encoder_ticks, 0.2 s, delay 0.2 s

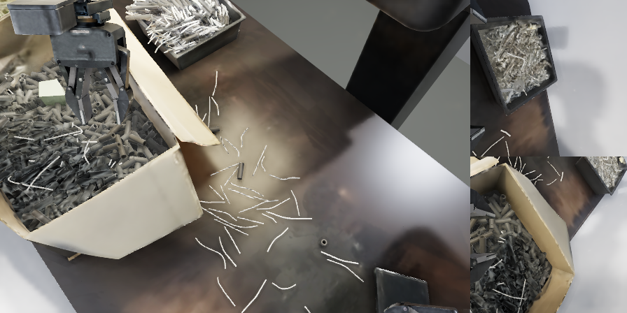R joints -41 -64 59 -122 -74 52 -11, 403 -166 183, 38 42 -82, 73 -68 -1, 44. L joints 31 11 21 -130 0 42 -34, 359 335 142, 79 -22 -58, -28 -96 -2, 107. Camera 458 180 620, -31 -34 -89, -75 67 0
1581,1322,2722,655,1210,2641,1928,44,2404,2171,2281,572,2046,2520,1661,107

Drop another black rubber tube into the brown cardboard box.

1572,1317,2711,637,1194,2652,1915,42,2404,2171,2281,572,2046,2520,1661,107
